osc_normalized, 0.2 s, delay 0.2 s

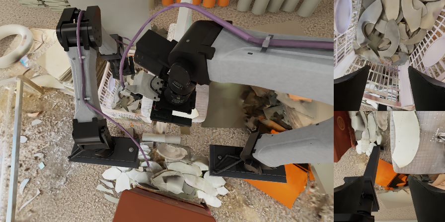R 106 -13 620, 1 20 -98, 100 -5 0, 80. L 431 307 294, 31 12 -94, 27 -96 -3, 68. Camera -85 -10 1063, 39 8 -92, 10 -99 -5

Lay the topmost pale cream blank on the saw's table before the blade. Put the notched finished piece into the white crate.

[-0.001, -0.001, -0.002, 0.003, 0.002, -0.001, -0.83, 0.002, 0.002, -0.005, 0.000, 0.000, 0.000, -0.59]
